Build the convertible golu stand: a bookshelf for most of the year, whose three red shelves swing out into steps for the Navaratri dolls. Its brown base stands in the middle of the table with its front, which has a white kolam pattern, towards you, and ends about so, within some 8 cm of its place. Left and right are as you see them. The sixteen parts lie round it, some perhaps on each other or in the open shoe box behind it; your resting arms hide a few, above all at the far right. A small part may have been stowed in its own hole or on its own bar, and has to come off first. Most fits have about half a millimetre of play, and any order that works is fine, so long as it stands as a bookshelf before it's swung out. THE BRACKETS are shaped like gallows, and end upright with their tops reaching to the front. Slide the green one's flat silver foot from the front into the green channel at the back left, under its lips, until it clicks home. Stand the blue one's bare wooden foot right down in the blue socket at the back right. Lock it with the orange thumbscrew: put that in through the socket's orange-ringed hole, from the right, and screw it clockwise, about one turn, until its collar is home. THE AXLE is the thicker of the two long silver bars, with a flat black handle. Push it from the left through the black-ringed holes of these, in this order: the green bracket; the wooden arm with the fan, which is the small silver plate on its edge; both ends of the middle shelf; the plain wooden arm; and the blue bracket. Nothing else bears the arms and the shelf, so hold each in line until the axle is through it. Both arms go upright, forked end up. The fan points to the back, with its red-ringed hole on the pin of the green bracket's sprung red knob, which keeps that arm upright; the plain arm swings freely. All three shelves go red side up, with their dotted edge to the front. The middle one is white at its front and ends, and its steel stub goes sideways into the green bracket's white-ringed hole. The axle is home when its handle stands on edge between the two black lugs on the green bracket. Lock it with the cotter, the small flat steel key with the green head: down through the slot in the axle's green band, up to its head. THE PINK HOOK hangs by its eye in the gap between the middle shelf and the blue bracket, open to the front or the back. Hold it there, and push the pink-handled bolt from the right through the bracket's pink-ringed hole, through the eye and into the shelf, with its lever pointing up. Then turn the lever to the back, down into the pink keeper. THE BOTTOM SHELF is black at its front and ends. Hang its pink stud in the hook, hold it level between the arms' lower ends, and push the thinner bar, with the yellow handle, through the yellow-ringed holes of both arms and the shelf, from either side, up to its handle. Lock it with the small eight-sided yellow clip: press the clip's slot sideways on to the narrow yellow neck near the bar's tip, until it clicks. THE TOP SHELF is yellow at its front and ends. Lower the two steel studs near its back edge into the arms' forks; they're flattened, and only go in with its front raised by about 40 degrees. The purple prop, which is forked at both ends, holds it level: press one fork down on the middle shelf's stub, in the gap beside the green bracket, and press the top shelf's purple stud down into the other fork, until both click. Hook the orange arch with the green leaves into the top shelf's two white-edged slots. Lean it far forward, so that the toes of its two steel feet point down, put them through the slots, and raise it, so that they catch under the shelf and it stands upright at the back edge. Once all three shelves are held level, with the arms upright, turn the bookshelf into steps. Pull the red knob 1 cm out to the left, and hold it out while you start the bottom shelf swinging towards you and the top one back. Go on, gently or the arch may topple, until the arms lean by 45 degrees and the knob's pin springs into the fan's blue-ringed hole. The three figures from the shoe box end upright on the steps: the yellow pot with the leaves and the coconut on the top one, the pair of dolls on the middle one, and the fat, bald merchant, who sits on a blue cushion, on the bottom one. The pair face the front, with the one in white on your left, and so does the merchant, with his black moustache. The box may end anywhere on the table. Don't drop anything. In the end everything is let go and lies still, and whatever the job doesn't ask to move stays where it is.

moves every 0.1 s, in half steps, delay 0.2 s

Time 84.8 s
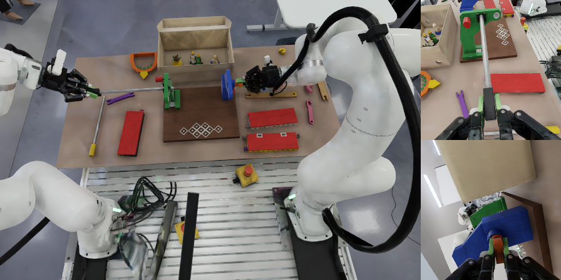C564 R526712420401512494513597478016e592606355 L392693392577564504506499400017e359599281

R500500500500500500525
R500502500500500500516
R500502500500500500507
hold
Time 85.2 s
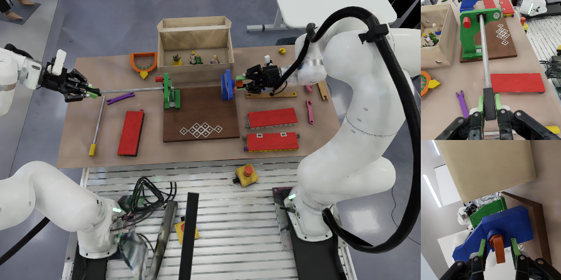C564 R526712420401512494513597478047e592606355 L392693392577564504506499400017e359599281

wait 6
R529496503500502500500 L496500502
R559492505498504499500 L490500502500502500490
R568494502491510489500 L490500502
R552496497483518480500 L496500502
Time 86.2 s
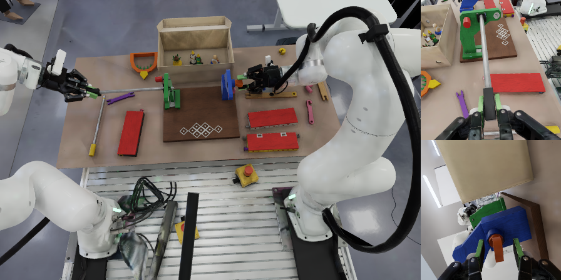C564 R529712421401513495513597478050e593605354 L392693392577564504506499400017e359599281

R526500493483520473500
R522500495483522473500
R527504499482522475500
R527506496482522477500
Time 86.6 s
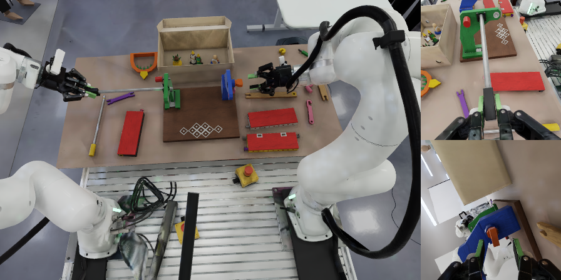C564 R539712421404526505523591466050e594600345 L391692392577564503505499400017e359599282

R527502496482522477500
R527504496484522476500
R527502496482520475500
R526504493482520475500
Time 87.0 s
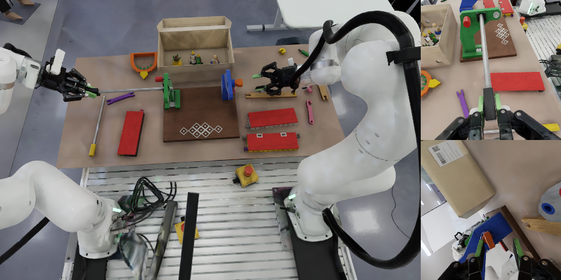C564 R545713422411544515531581450050e593595334 L391693392577564503505499400017e359599282

R528504495482522475500
R528504495482522475500
R526504493482520475500
R528504497482520475500
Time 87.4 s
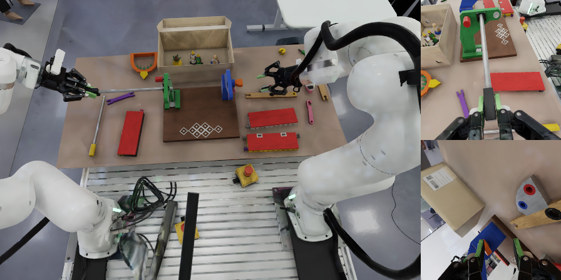C564 R551714421424561522535567435050e592592323 L391693392577564503505499400017e359599282

R528506495482522475500
R528504495482522475500
R528504495482520475500
R531504494482520475500
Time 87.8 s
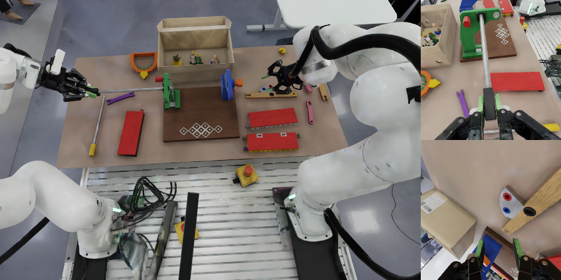C564 R557716421439576523535552422050e591591317 L391693392577564503505499400017e359599282

R532504496482522475500
R531504494482522475500
R531502494482522475500
R532504496482522475500
